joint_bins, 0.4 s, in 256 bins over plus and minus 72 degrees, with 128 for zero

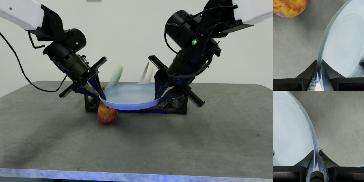R joints 43 72 55 -39 -6 80, 236 -66 142, 32 45 -83, -49 -68 -55, 5. L joints -20 89 66 -48 35 -35, 277 94 131, 4 -64 -77, 13 -76 64, 6. Camera -224 -51 326, 94 8 -32, 9 -100 0

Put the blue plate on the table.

128 127 128 128 128 128 80 128 128 128 128 128 128 0
